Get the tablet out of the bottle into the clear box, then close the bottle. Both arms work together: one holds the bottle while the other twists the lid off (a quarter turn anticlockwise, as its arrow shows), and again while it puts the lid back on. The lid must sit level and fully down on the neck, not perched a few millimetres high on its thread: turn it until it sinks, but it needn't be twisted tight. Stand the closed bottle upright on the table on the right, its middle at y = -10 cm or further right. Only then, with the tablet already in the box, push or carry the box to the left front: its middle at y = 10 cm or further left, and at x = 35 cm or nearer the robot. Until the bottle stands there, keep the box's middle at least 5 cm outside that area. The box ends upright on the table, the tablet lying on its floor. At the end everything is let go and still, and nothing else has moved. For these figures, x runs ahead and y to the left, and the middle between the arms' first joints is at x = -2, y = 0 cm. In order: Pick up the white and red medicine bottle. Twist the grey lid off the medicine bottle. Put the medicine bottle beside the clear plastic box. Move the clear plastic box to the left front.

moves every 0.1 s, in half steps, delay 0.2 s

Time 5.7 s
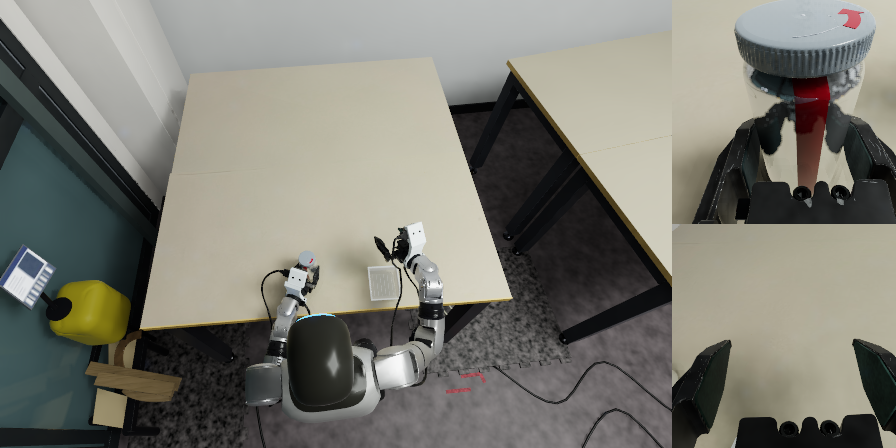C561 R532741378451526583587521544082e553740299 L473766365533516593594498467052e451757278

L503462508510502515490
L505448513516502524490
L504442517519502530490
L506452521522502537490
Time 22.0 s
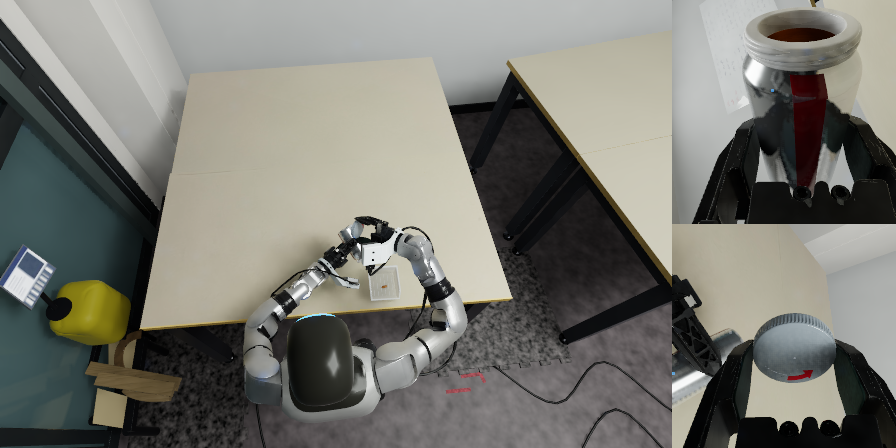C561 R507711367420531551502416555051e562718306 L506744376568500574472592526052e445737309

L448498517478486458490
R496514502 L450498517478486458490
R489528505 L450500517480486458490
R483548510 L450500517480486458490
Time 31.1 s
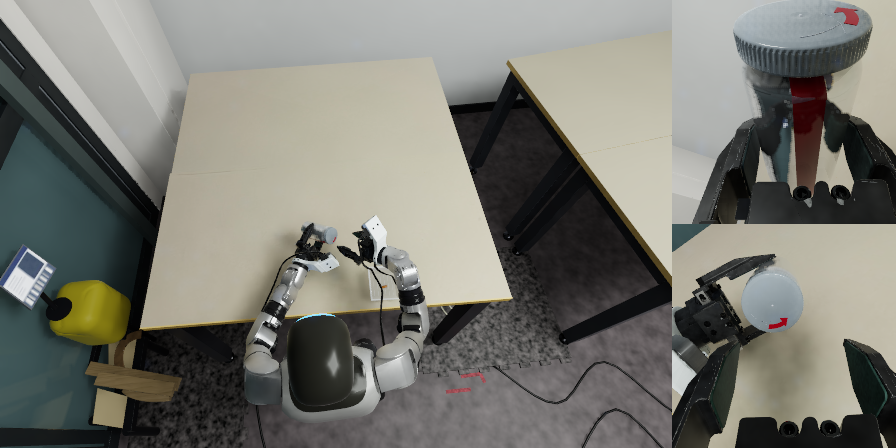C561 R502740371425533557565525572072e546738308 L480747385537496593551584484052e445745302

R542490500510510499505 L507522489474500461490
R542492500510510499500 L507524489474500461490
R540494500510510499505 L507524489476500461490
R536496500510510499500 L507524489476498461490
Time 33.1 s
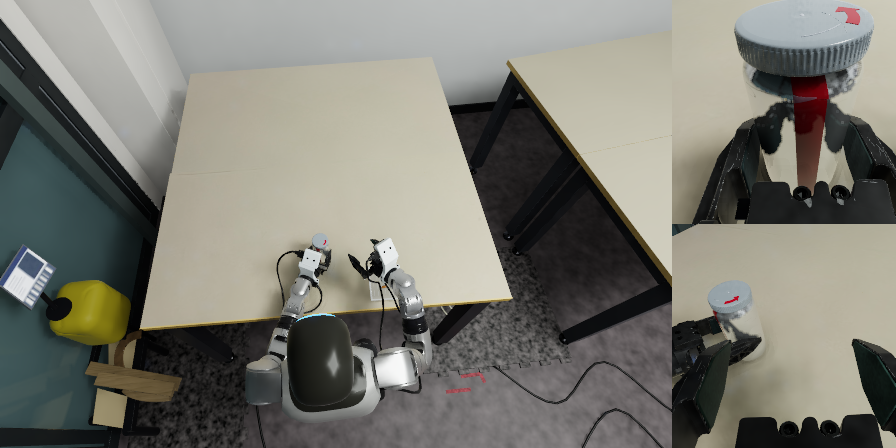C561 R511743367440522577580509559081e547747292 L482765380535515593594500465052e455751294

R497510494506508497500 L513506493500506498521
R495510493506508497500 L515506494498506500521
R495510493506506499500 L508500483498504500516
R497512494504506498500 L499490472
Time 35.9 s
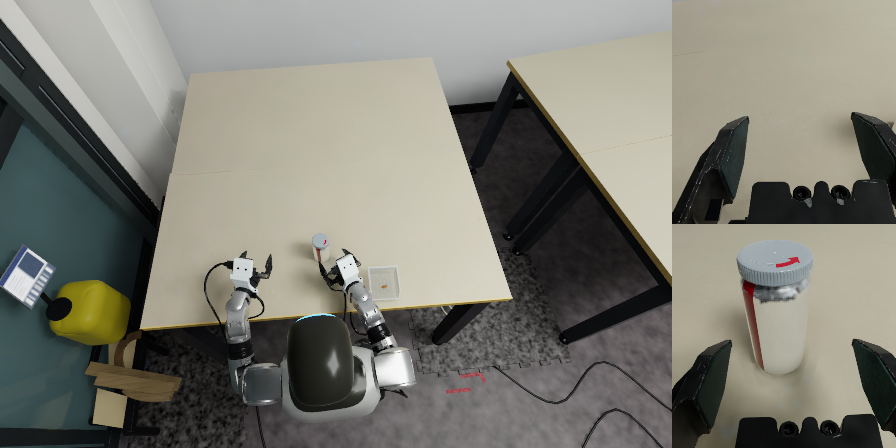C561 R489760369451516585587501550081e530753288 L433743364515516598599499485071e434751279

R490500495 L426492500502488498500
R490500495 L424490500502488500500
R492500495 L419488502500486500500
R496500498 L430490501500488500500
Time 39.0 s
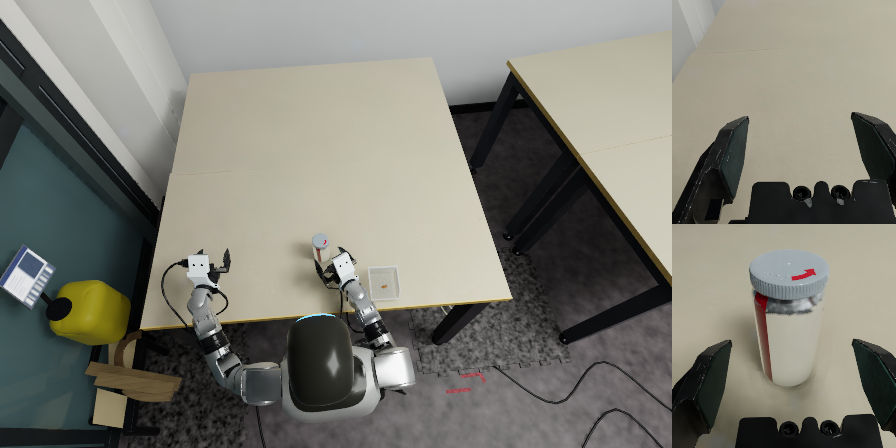C561 R485760372449515585586501551081e527753292 L405739366499515599600498501071e425744283

R484528537
R491522529
R494516523
R497508514498502500460
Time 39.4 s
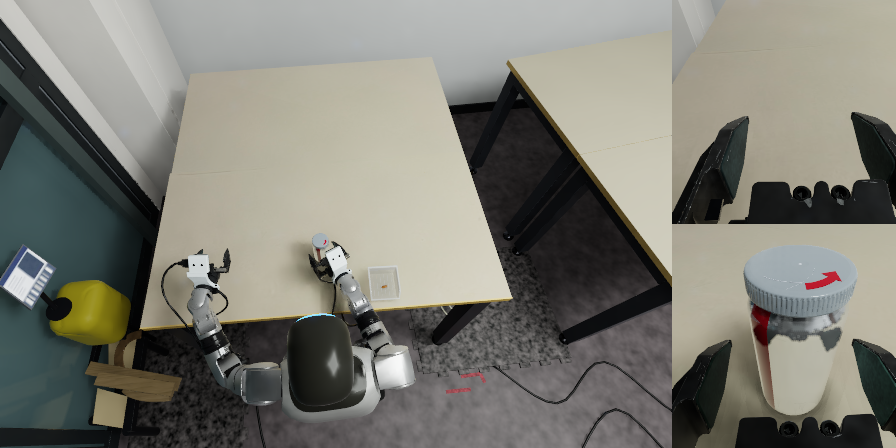C561 R481764379449516585586501551081e523750298 L405739366499515599600498501071e425744283

R499504508500500500460
R502498504500500500460
R502496504500500500460
R502496504500502498460
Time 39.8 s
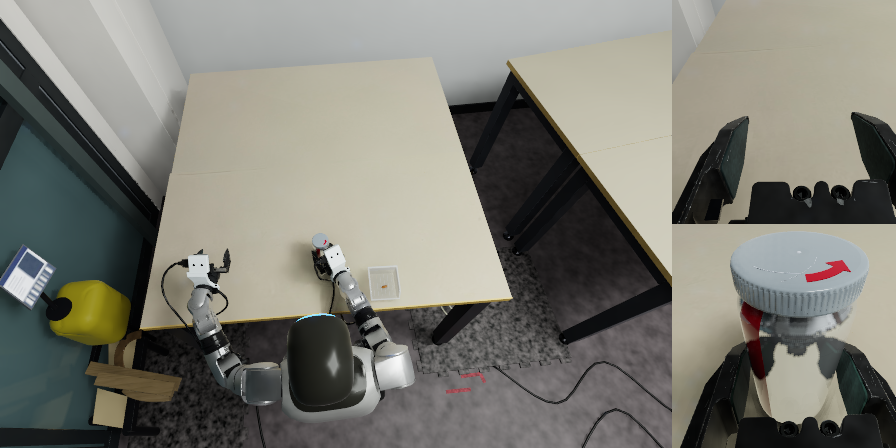C561 R480766380450516585586501551053e522749300 L405739366499515599600498501071e425744283

R502498504500502498460
R502484504
R500476502
R500470502
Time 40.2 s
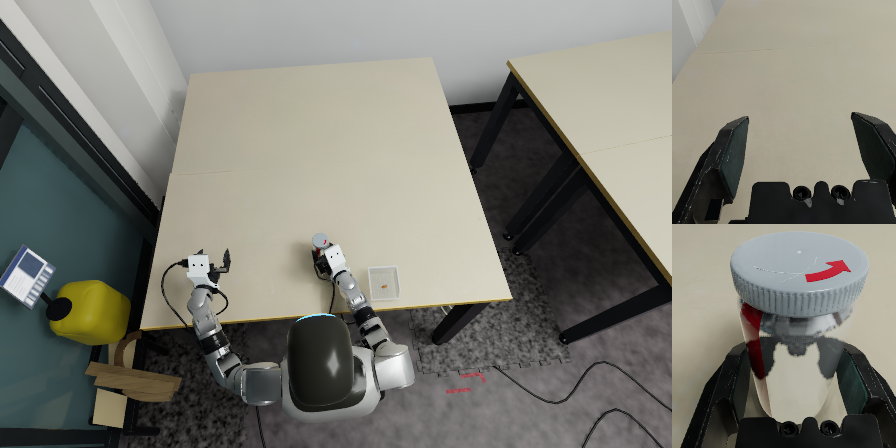C561 R480766380450517585586501550053e522749300 L405739366499515599600498501071e425744283

R500482500
R502486500
R502486500
R502484500
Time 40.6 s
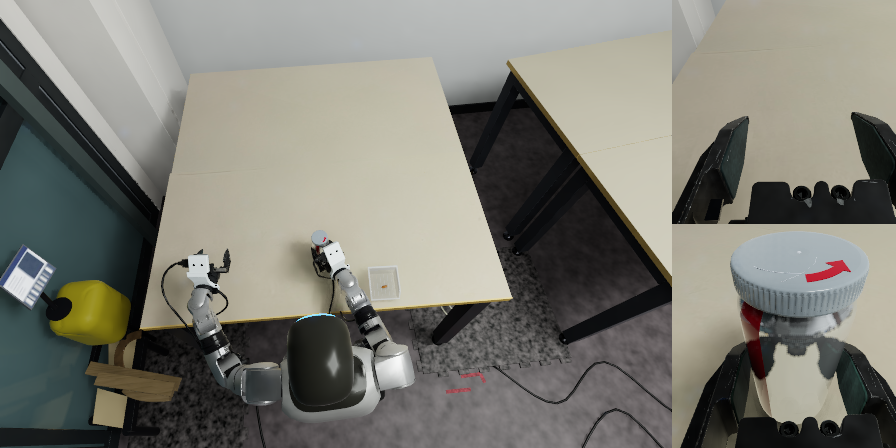C561 R480761380450517585586500551053e523749300 L405739366499515599600498501071e425744283

R502484500
R500482500
R500488500
R500494500
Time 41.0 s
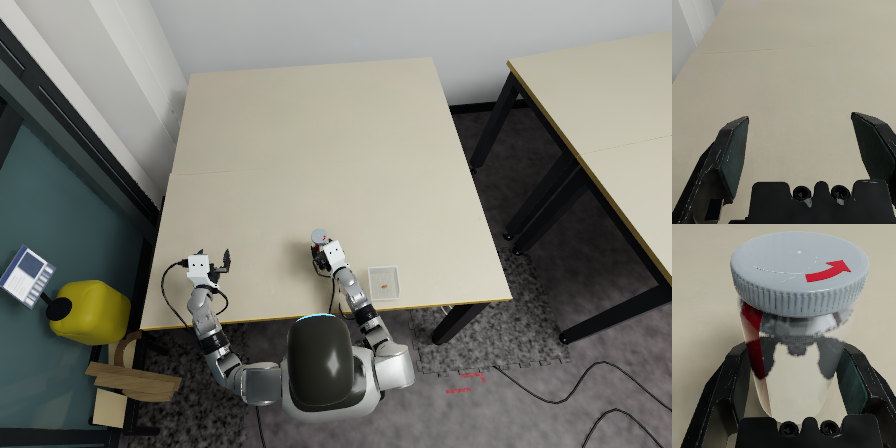C561 R480759380450517585586499551053e523749300 L405739366499515599600498501071e425744283

R500496502
hold
hold
hold
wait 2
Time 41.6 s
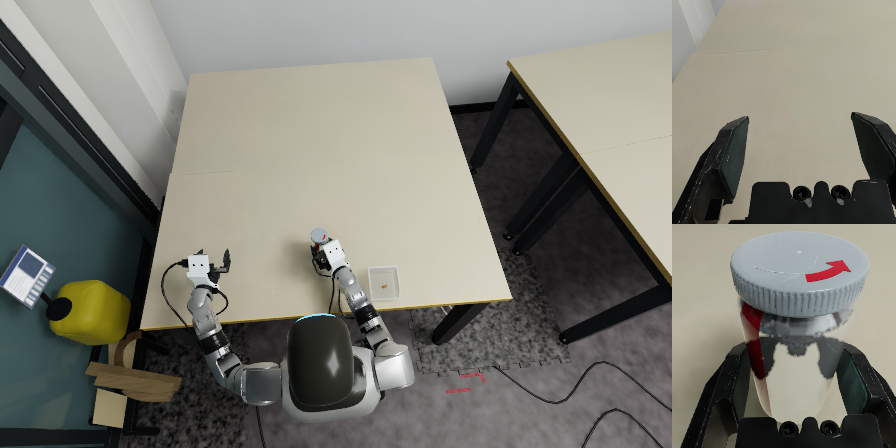C561 R480758380450517585586500550053e523749300 L405739366499515599600498501071e425744283

hold
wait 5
R518500500500502500490
R536498502500506500490
R558496502502510502490
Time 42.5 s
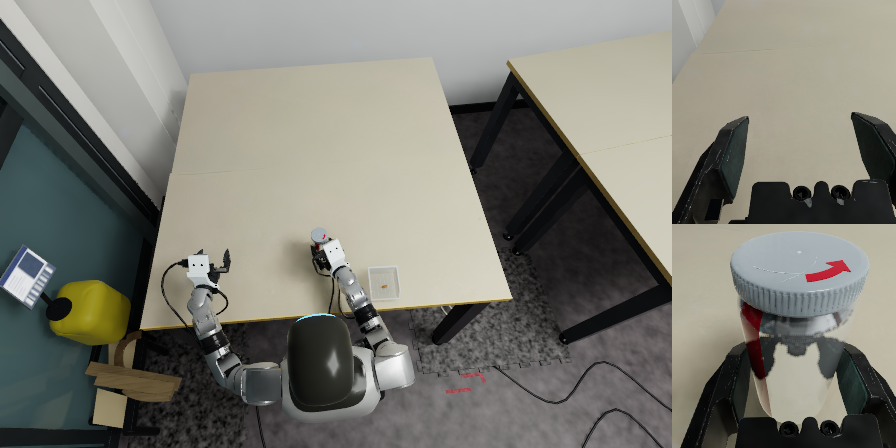C561 R481758381451517585587500550053e524749300 L405739366499515599600498501071e425744283

R574496504500512502490
R576494504500512502490
R578494504500514502490
R578496502500514502490
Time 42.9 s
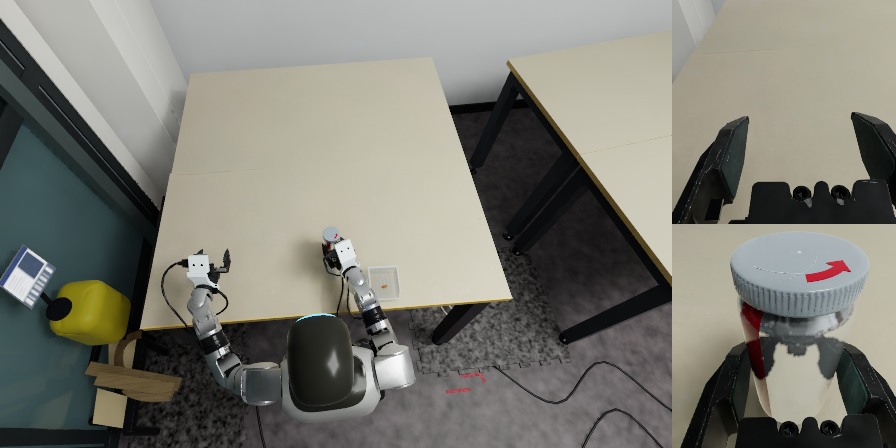C561 R493757382457516589590500543053e528750298 L405739366499515599600498501071e425744283

R584496503500514502490
R560496502500510502490
R560496502500510502490
R570498503500512500490
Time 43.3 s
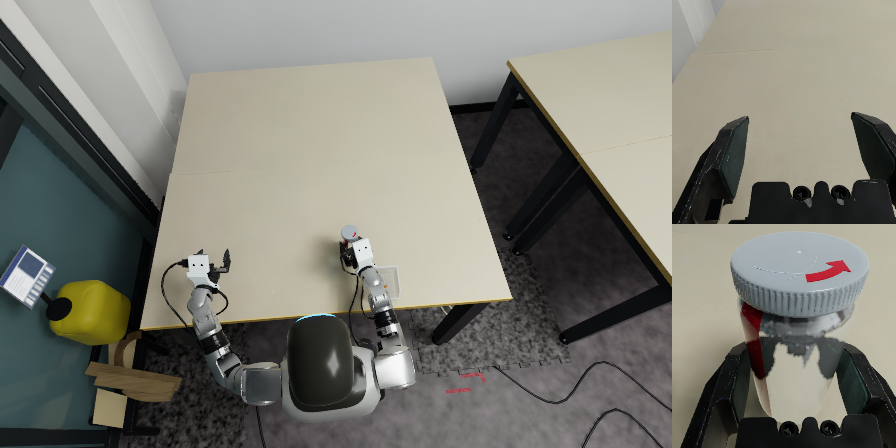C561 R506756382464516592593500536053e533751296 L405739366499515599600498501071e425744283

R586498505500516500490
R562500502500512502490
R564500503500510502490
R574502502500512500490
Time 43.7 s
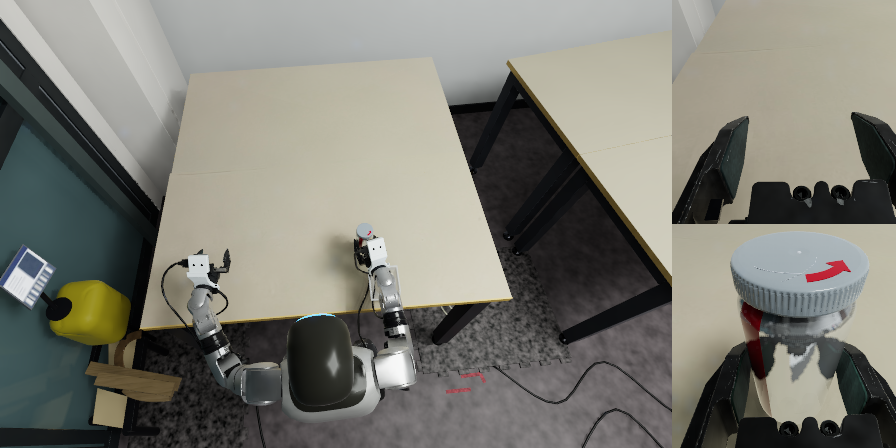C561 R517756383471516594596501529053e537750295 L405739366499515599600498501071e425744283

R590504503500516500490
R566504501500512502490
R566506503500510502490
R576512502500510500490
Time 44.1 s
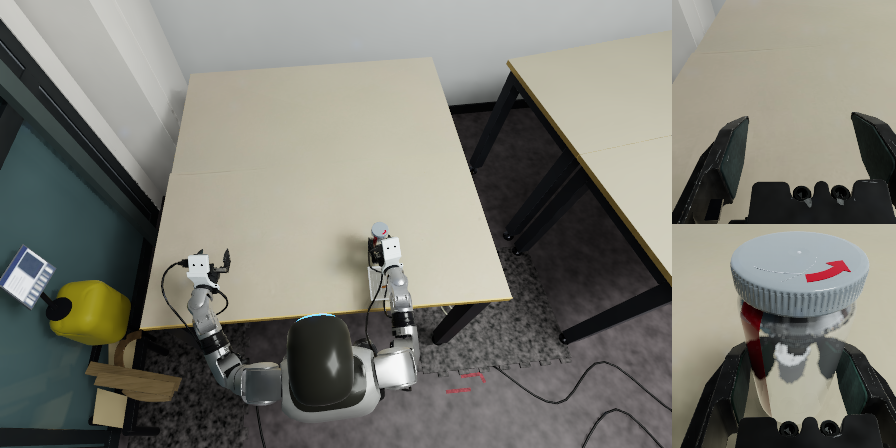C561 R529756384477516596597501523053e540749294 L405739366499515599600498501071e425744283

R592514502498514500490
R568510501500512500490
R564512501500510500490
R564514503500510500490
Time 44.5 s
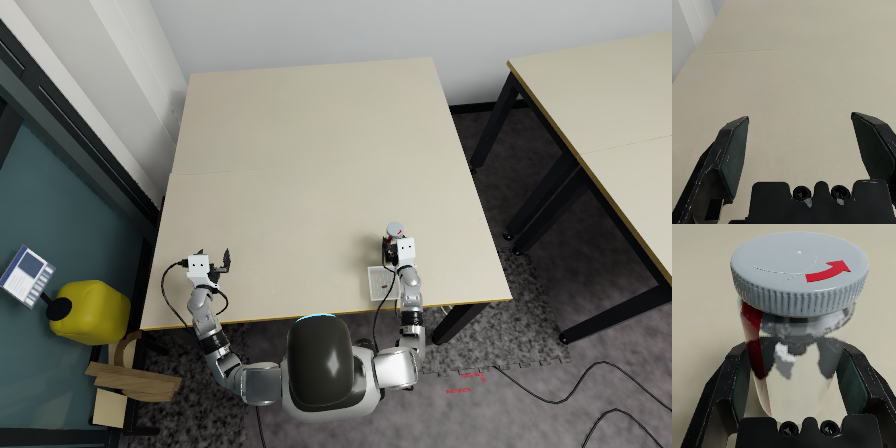C561 R541758384483517597599501517053e543748295 L405739366499515599600498501071e425744283

R568514503500510500490
R560512500502508500490
R540506498502506500490
R532510499
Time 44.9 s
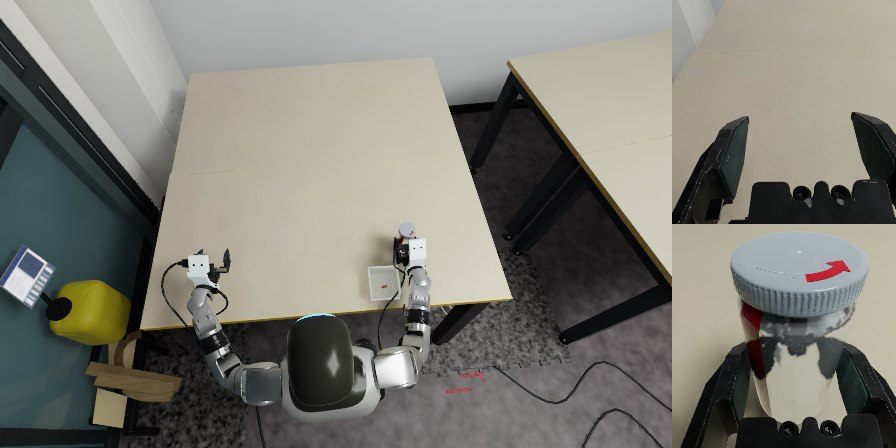C561 R550761385487517598599501513053e545747296 L405739366499515599600498501071e425744283

R526512501
R526516499500504498490
R526514497
R524510499500504498490
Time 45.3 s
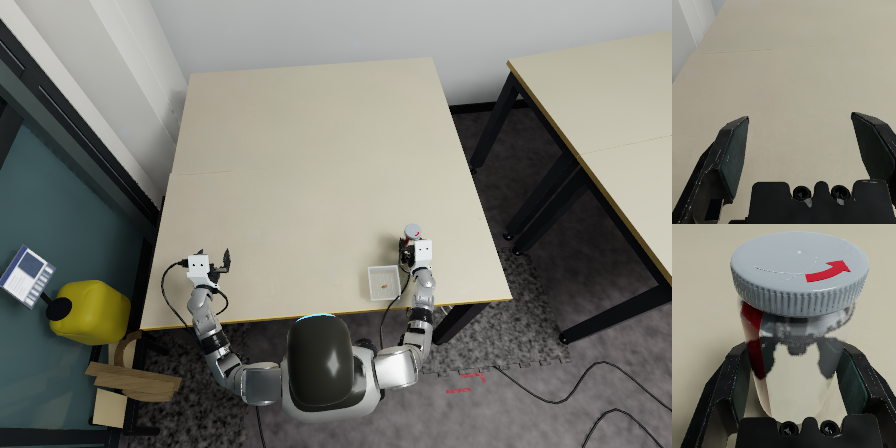C561 R553763385488517598599503511053e546746297 L405739366499515599600498501071e425744283

R520506498
R514508497
R512512497
R512512499
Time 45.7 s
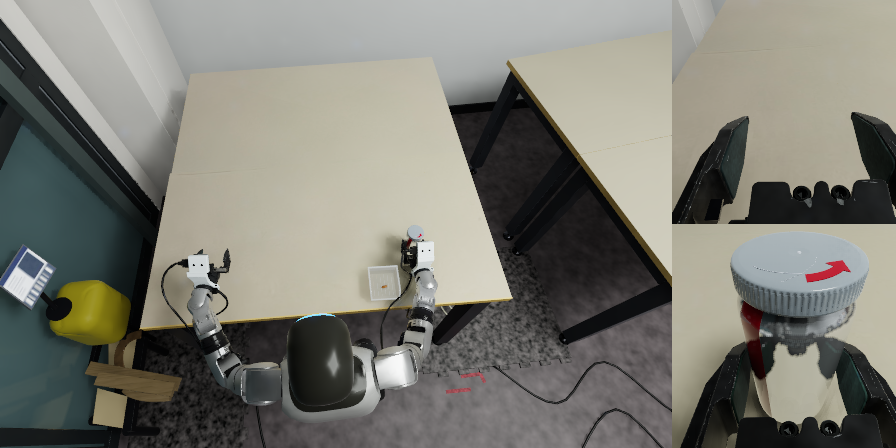C561 R555765385489516598599503510053e546746298 L405739366499515599600498501071e425744283

R508508497
R508506497
R506504497
R506504497
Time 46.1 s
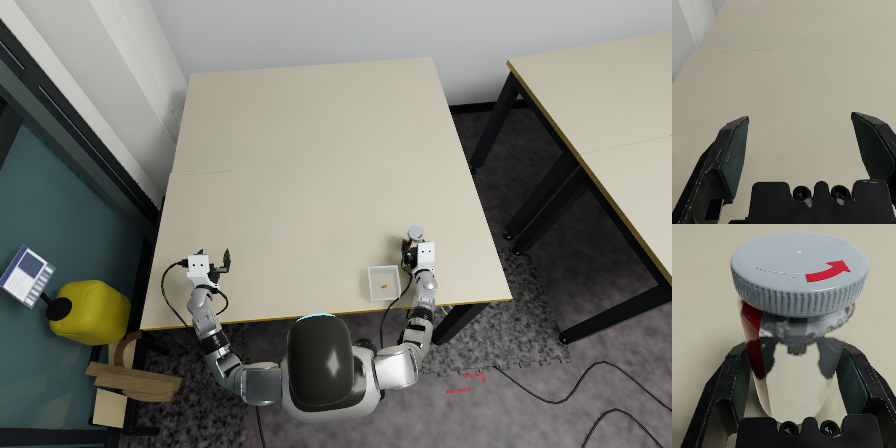C561 R555766385490516598599503510053e545745299 L405739366499515599600498501071e425744283

R506504497498502498520
R506504497498502498520
R506504497500502498516
R504504496
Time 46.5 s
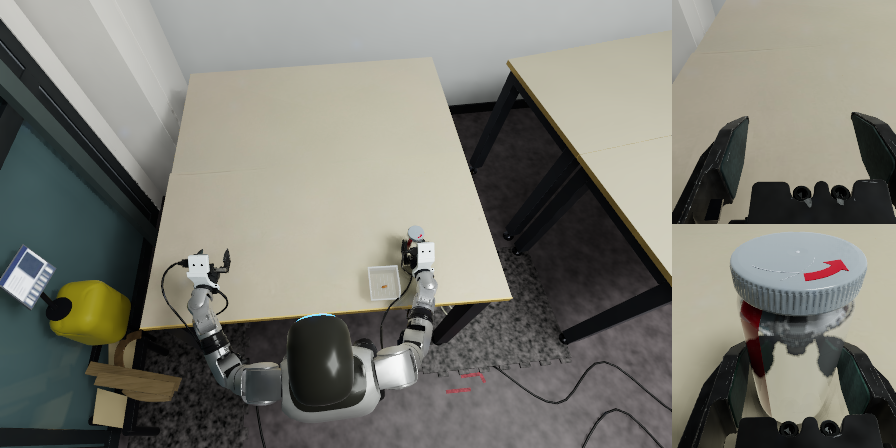C561 R555766385490516598599502510069e545745299 L405739366499515599600498501071e425744283

R504502498
hold
hold
hold
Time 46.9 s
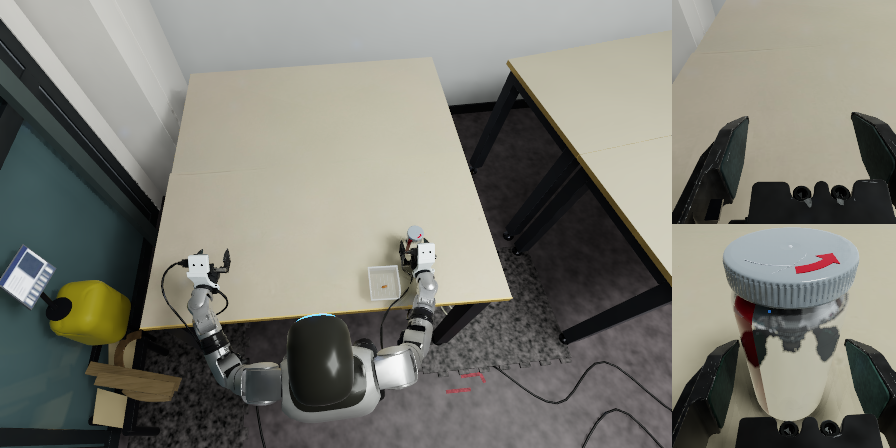C561 R556766385490516598600502510071e546745298 L405739366499515599600498501071e425744283

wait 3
R501496488
R502490476
R502478462
R501466456
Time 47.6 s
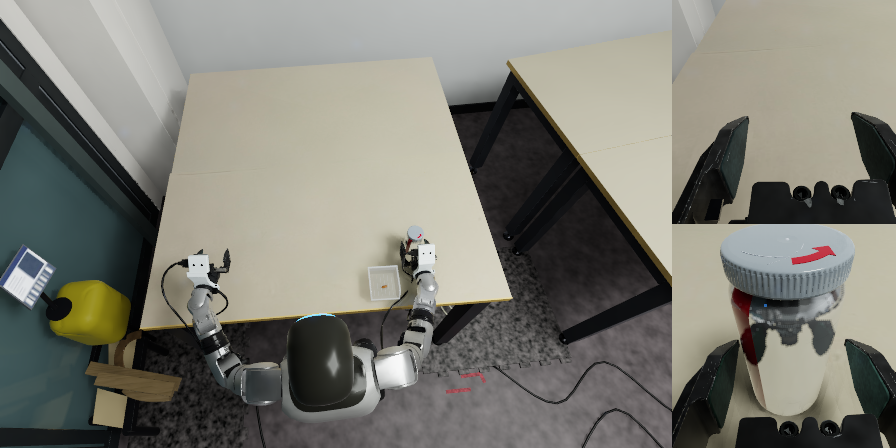C561 R557767383491517598600500509071e546746295 L405739366499515599600498501071e425744283

R501446450
R502428446
R498424443498500502500
R492426443494498503500
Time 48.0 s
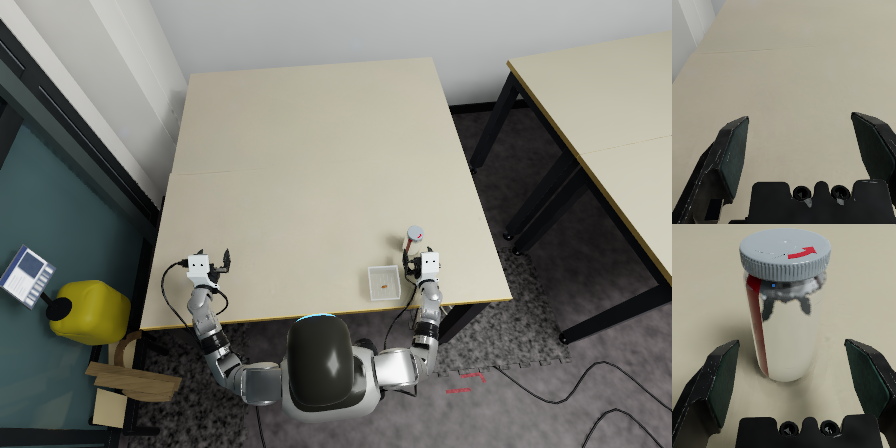C561 R558760373491517598600500509071e549748285 L405739366499515599600498501071e425744283

R476458445483500504490
R463490448473502505490
R453518449463502506484
R451530451461502506489
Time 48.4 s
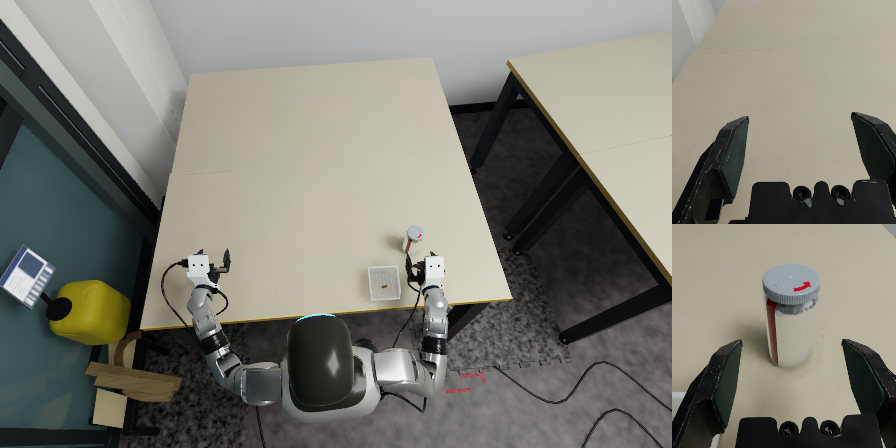C561 R555751364491525597600502509062e552747277 L405739366499515599600498501071e425744283

R466528462471502505494
R471528467473500505489
R475526471476502503489
R473526471476500503494
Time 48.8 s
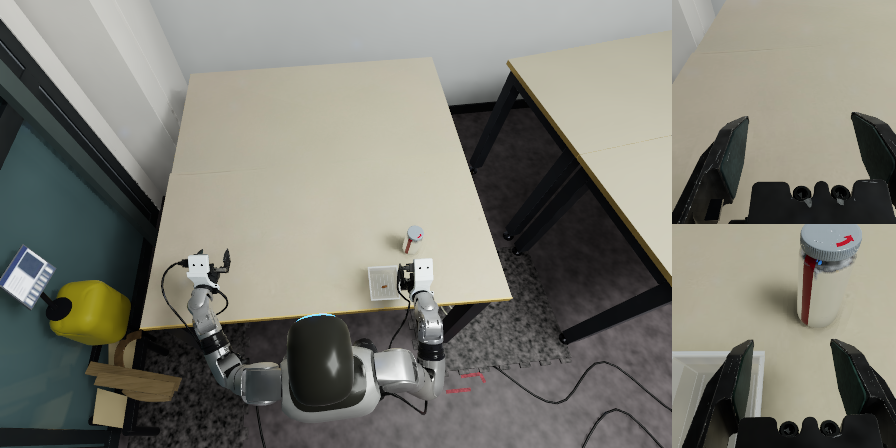C561 R548755358491541591600506507047e551748277 L405739366499515599600498501071e425744283

R479522474479500504500
R486518480486500503500
R488516483488500503494
R488514485488500503494
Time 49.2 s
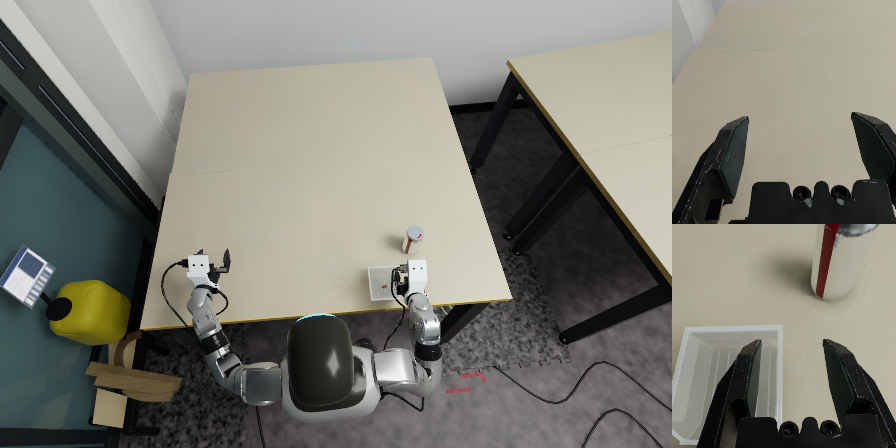C561 R544758354491551586600508506041e549749278 L405739366499515599600498501071e425744283

R486514484488500503500
R488514485488500503500
R488516483488500501500e504498498
R490514485490500501500e511494495
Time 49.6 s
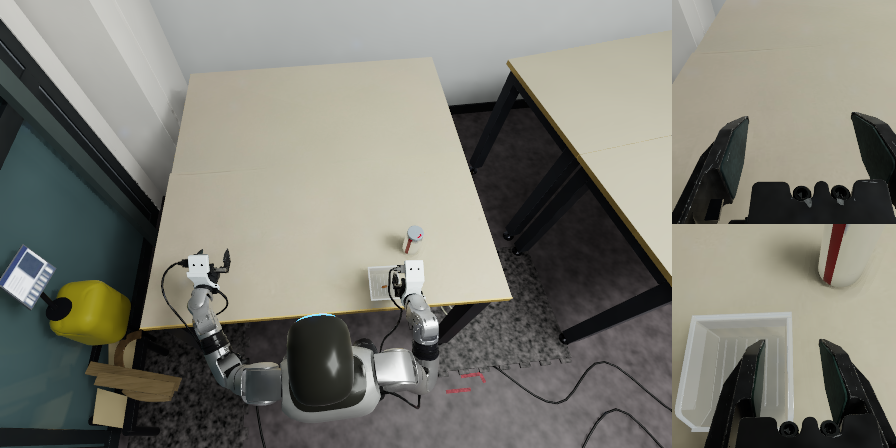C561 R542759352491555583600508505036e548749279 L405739366499515599600498501071e425744283

R489510489494498503500
R490508495496498504500
R496508496
R496508496
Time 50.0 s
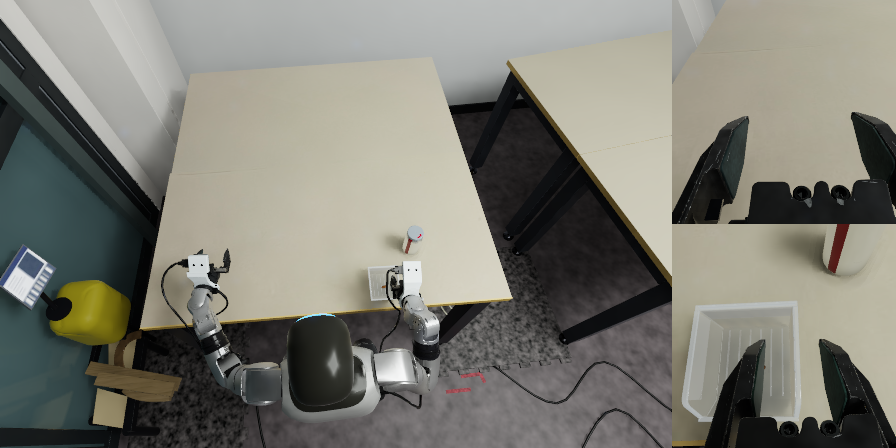C561 R541760351492557581600509504036e549749280 L405739366499515599600498501071e425744283

R496508496
R498506496
R498506496
hold
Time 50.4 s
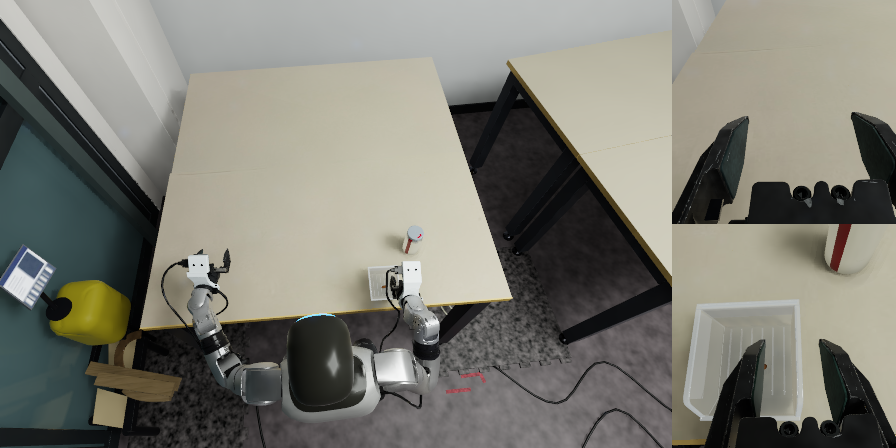C561 R540760350491558581600509505036e549749279 L405739366499515599600498501071e425744283

hold
hold
hold
R502510504
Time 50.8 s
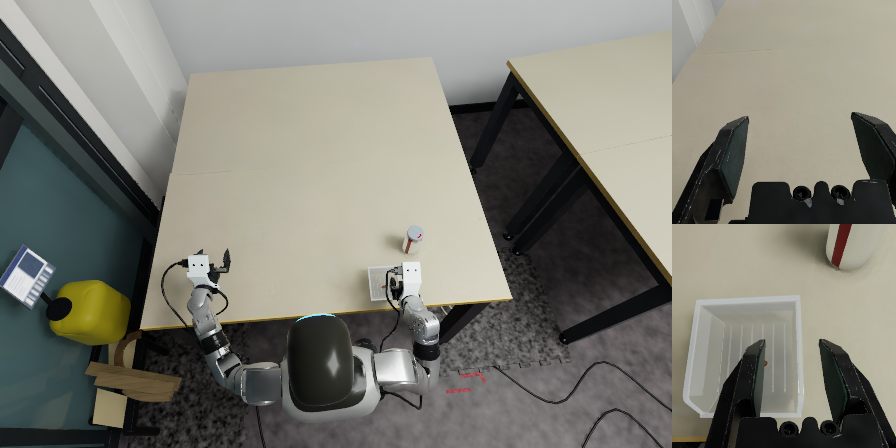C561 R540761350491559580599509505036e549749279 L405739366499515599600498501071e425744283

R505518509
R508530515
R508534517
R506534517
R504528517
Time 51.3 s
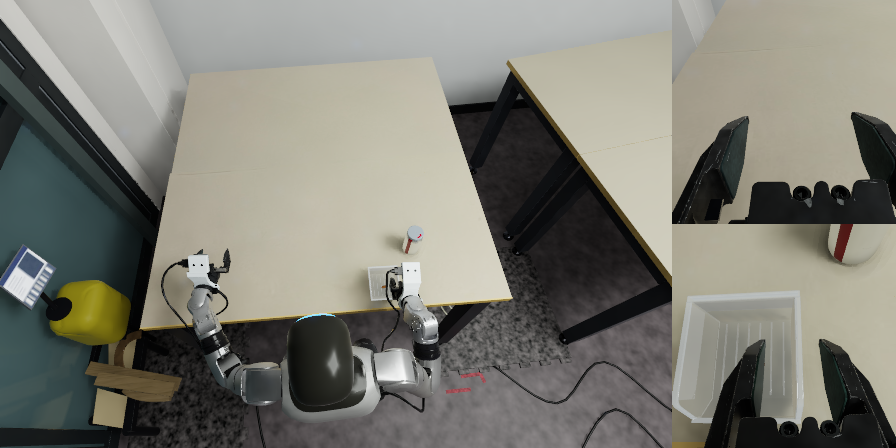C561 R541766351490560580599510505036e550748277 L405739366499515599600498501071e425744283

R503522512
R503516510
R503508506502500498464
R504502504502500498464
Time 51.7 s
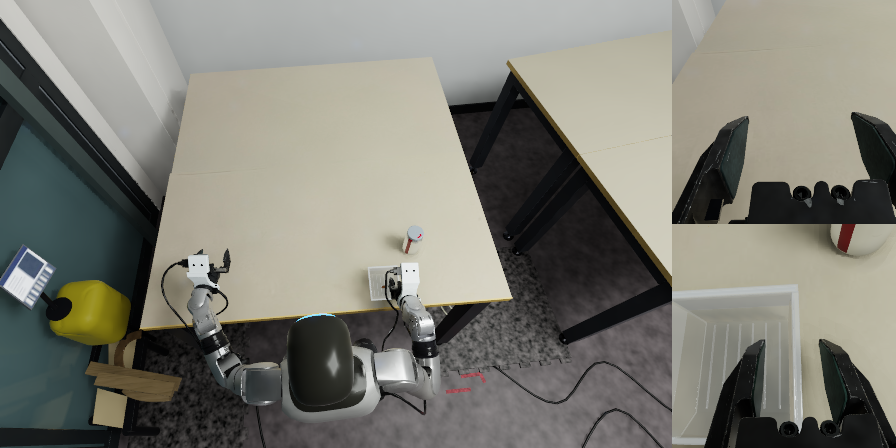C561 R541771353490559580599510505036e550748277 L405739366499515599600498501071e425744283

R504498502502500498479
R504498502
R504496502
R504496500
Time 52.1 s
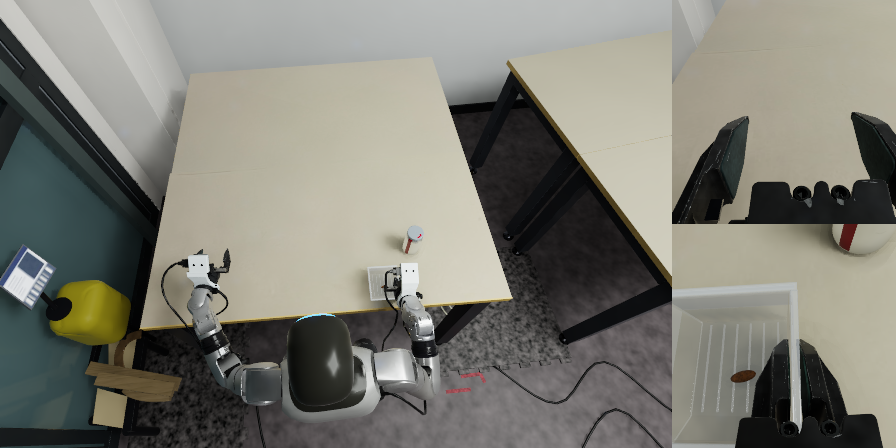C561 R541771354490559580599510505005e550748277 L405739366499515599600498501071e425744283

R504484500
R504472500
R502462502
R498460502
R498474500
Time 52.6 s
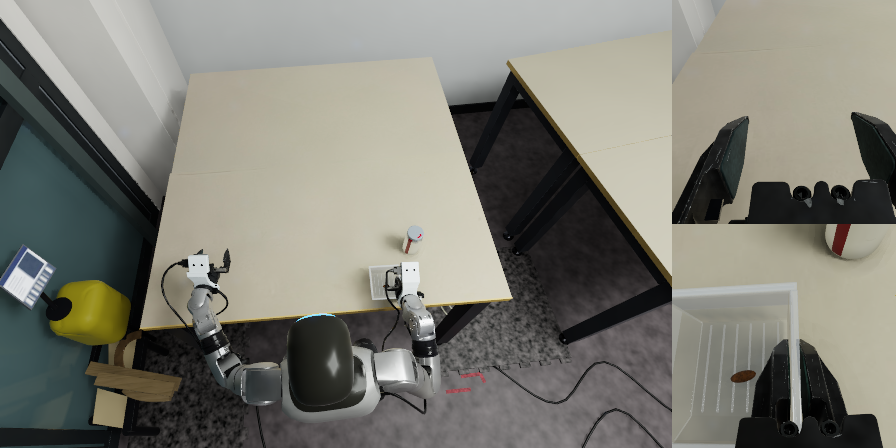C561 R542768354492559580600508504005e550748278 L405739366499515599600498501071e425744283

R498488500
R496494500
R496494502
R496494502
